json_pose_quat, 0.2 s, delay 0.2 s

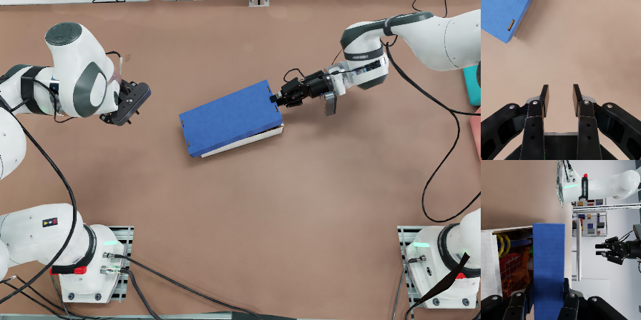R 456 -45 110, -30 94 -18, -1 19 98, 36. L 365 383 202, 0 0 -100, -82 58 0, 34. Camera -65 22 1036, 33 4 -94, 1 -100 -4
{"right": {"position": [0.456, -0.045, 0.110], "rotation": [0.116, 0.100, -0.762, -0.629], "gripper": 0.036}, "left": {"position": [0.365, 0.383, 0.202], "rotation": [0.001, -0.460, 0.888, -0.002], "gripper": 0.034}}

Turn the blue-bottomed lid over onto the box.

{"right": {"position": [0.456, -0.056, 0.093], "rotation": [0.105, 0.119, -0.746, -0.646], "gripper": 0.000}}
